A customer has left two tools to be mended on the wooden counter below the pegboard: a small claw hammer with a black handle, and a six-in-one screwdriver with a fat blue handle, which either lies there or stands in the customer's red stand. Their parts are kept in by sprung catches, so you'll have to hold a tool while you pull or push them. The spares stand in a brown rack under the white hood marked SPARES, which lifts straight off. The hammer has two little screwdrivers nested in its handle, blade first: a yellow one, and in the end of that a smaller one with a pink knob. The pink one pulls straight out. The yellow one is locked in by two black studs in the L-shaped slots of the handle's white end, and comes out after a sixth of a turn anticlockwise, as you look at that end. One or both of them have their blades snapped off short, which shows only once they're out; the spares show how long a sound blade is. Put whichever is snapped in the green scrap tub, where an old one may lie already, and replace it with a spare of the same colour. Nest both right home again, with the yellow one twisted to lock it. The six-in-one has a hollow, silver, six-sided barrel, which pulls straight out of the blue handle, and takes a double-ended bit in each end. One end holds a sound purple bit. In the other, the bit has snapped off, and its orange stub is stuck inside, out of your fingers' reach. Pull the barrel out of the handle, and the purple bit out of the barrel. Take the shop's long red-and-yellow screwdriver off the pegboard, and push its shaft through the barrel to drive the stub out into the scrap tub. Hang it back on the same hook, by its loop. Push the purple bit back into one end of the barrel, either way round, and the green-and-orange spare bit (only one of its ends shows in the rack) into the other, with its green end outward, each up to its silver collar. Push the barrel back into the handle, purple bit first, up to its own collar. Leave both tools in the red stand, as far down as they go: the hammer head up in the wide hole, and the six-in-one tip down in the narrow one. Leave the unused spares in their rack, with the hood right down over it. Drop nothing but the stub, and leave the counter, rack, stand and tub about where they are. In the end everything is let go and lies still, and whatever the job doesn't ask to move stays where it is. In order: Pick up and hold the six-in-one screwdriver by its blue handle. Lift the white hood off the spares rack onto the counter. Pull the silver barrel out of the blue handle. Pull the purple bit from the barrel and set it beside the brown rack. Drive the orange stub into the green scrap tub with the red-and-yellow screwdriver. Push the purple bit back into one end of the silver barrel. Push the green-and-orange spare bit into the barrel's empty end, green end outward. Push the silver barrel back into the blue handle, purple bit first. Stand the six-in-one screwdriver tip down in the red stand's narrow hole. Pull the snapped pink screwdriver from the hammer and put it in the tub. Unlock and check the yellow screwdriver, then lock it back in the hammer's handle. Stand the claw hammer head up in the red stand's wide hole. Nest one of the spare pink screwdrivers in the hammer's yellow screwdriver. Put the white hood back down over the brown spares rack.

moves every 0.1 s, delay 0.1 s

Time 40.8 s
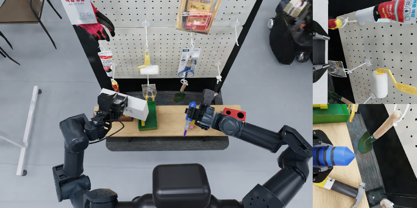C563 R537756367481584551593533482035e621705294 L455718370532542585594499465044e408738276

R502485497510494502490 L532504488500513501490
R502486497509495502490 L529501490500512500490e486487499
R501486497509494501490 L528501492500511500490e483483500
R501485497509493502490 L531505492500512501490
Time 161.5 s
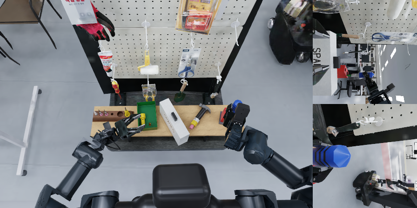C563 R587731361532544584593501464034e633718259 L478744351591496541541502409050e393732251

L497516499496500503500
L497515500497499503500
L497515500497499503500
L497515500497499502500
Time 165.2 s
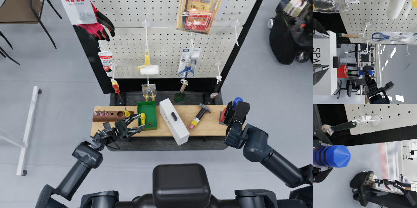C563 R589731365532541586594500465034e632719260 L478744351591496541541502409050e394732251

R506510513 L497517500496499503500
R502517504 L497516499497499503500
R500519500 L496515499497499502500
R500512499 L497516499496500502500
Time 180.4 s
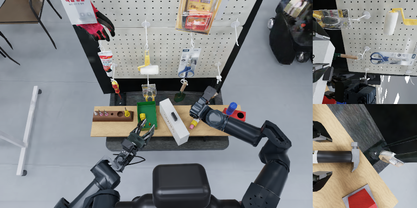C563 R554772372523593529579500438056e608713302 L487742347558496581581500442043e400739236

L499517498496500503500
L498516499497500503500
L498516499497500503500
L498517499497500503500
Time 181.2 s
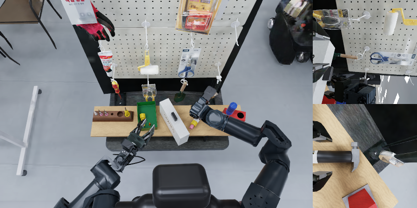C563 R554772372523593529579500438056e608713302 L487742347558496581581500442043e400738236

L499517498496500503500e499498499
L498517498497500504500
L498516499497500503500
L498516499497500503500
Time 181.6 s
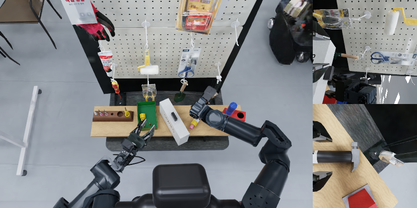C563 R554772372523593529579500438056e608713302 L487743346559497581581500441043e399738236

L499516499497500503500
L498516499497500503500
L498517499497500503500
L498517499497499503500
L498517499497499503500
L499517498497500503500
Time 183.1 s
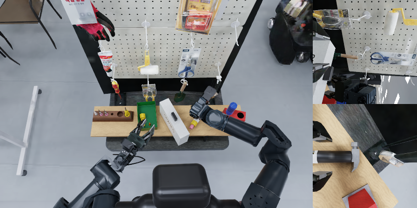C563 R554772372523593529579500438056e608713302 L487742347559497581581500441043e399738236

L499517498497500503500
L498518499496500503500
L498518499496500503500
L498517499497500504500
L499517498497500504500
L499516499497499503500
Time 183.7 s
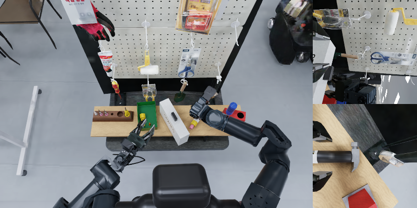C563 R554772372523593529579500438056e608713302 L487742347559497581581499441043e399738237

L499516499497499503500
L499516498497500503500
L499516498497500503500
L499516498497500503500
L498519498496500503500
L498522498496500504500
L497525498495500505500
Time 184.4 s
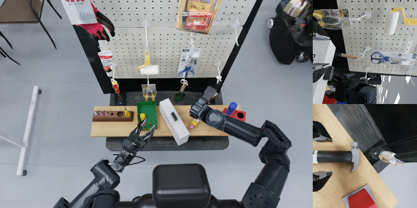C563 R554772372523593529579500438056e608713302 L487743347559497581581500441043e399738236

L498526497495500505500
L500500500500500500500
L500500500
L499508500
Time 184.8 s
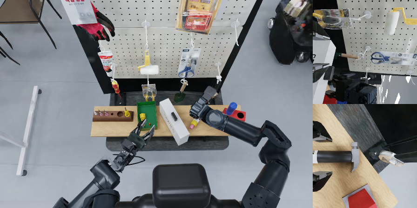C563 R554772372523593529579500438056e608713302 L487741347559496581581500441043e399738237

L499517499496500504500
L499517499496500504500
L498515499497500503500
L498515500497499503500
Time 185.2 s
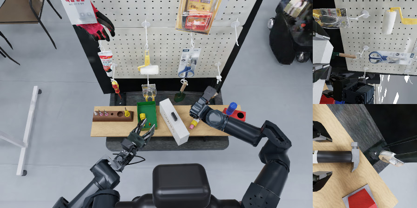C563 R554772372523593529579500438056e608713302 L487741347559496581581500441043e399738237

L498516500497499503500
L499516499497500503500
L499516499498500503500
L498516499497500503500
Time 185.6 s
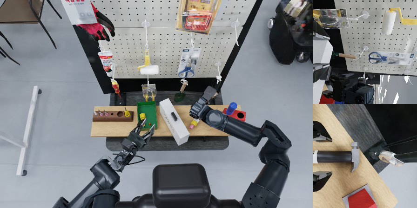C563 R554772372523593529579500438056e608713302 L487740347559496581581500441043e399738237

L499517499497500503500
L499516499497500503500
L499516499497500503500
L498517499497500503500
R503510503 L498522499496499504493
R505519505 L498526499495499504493
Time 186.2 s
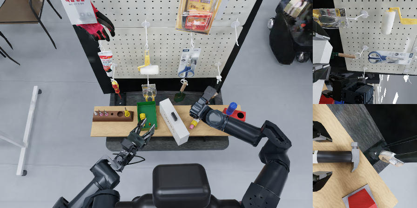C563 R554772372523593529579500438056e608713302 L487740347559495581581500441043e399738237

R507523503 L498527498495500504500
R504514501e499494504 L498523498495500504500
R503511501e500490505 L498522498495500504500
R505509504 L498522497496500504500
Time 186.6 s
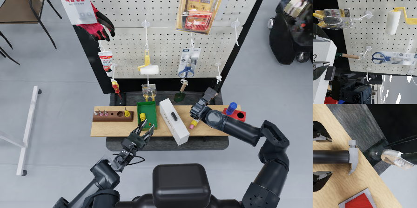C563 R555779374522593529579501438056e607713303 L487744347559498581581500441037e399738237

R505511502 L498522498496499504500
R502509501 L498522498496499504500
R502509500 L498521497496500504500
R502509500e499494504 L498521497496500504500
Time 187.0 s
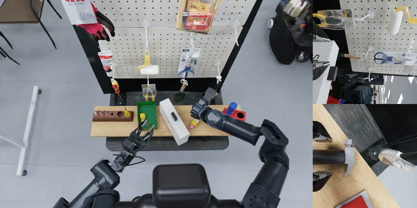C563 R556782376523593530578501438056e607712304 L486745347559500581581500441037e399738237

R502510500e499492504 L498522498496500504500
R503506502 L498522498496500504500
R502504500500499499460 L498520498496500503500
R501502499500499499460 L498518498496500503500
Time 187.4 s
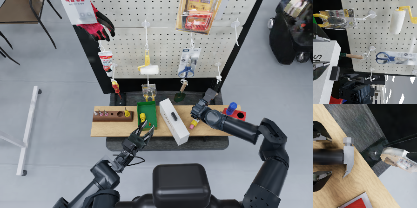C563 R557785376523593530579500438056e606710305 L486746346559501581581501441037e399738237

R501501499500500500460 L498517498496499503500
R500500499499500500471 L498517498497499503500
R500500499499500500471 L499516498497500503500
R500500500500500500471 L498518498497500503500
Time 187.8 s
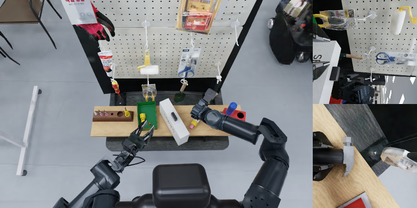C563 R557785376523593530579500439030e606710305 L486746346558501581581500442037e399738237

L498517498497500503500
L498518498496500503500
L499518498496500503500
L499516498497500503500
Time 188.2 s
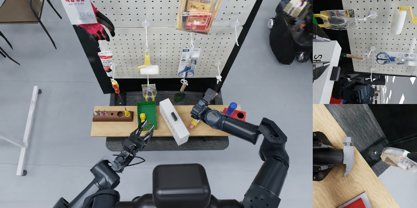C563 R557785376523593530579500439030e606710305 L486747347558501581581500442037e399738236

L498516498497500503500
L498516498497500503500
L498516498497500503500
L498516498497500503500
L498516498497500503500
L499512498498500502500
L500508499
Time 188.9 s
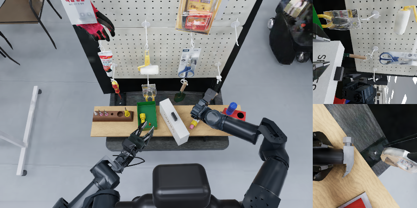C563 R557785376523593530579500439030e606710305 L486749346559504581581500441037e399738236

L500505499
L500503499
L500503500
L500503500
L500503500
L500503500
L500502500
hold
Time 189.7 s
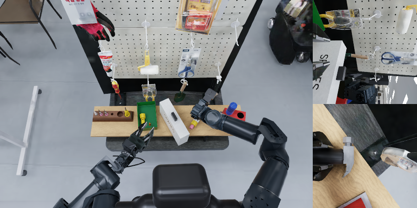C563 R557785376523593530579500439030e606710304 L486750346559504581581501441037e399738236

hold
hold
R500486496
R500471493
R498461496
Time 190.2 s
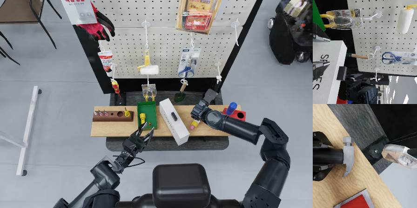C563 R558782374524593529579499438030e608709304 L486751346559505581581501441037e399738236

R497472499
R495474496508495501490
R494469492513491501490e520482490
R494478493508494501490e512481495
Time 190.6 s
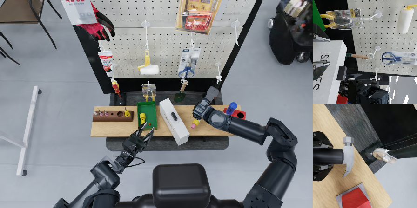C563 R557770372521590537581504442030e612705302 L486751346558505581581501441037e399738236

R493480494509493500490
R492477493514490500490
R491474491516489501490
R490474490516489501490
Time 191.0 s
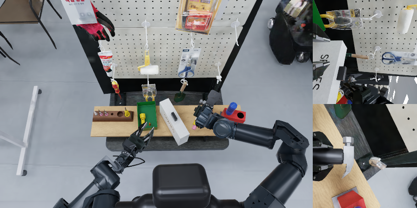C563 R555762370516584552587513452030e618700298 L486751346558505581581501441037e399738236

R491474489515490501490
R491475489515489501490
R491475490515489501490
R491476489515490501490
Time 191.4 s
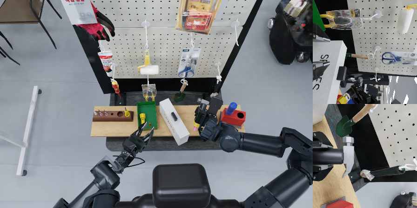C563 R551750366504567574593524473030e625699290 L486751346558505581581501441037e399738236

R491476489515490501490
R492477488515489501490
R492476489515489501490
R492477489515490501490
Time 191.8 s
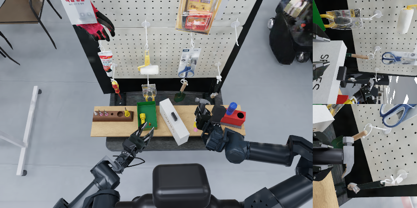C563 R547739362490547588595530495030e631698283 L486751346558505581581501441037e399738236

R492476490515490501490
R492478489514490500490
R492476489515490500490
R492476489515490501490
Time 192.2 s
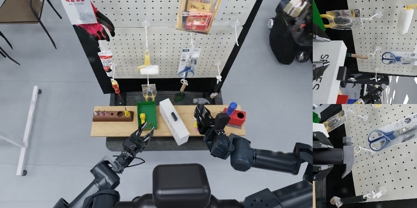C563 R543728358475525593594529517030e634698276 L486751346558505581581501441037e399738236

R491478491515490501490
R489479492515490501490
R483483495515490501490
R476486497515491501490
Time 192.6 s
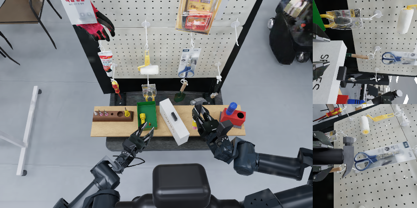C563 R538717354460502592589524539030e635698273 L486751346558505581581501441037e399738236

R469491500513491501490
R466495502512492501490
R472497503510494500490e485519519
R471497504509494500490e484520517
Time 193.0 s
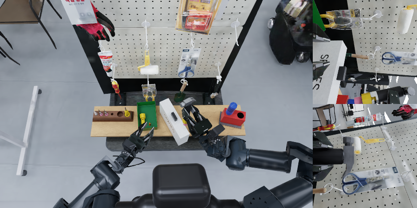C563 R525713353448484584583516554030e630704281 L486751346558505581581501441037e399738236

R468496505510494501490
R466496504511493501490
R467499505510494501490 L500498500
R466501505509495501490 L500495500501500499500
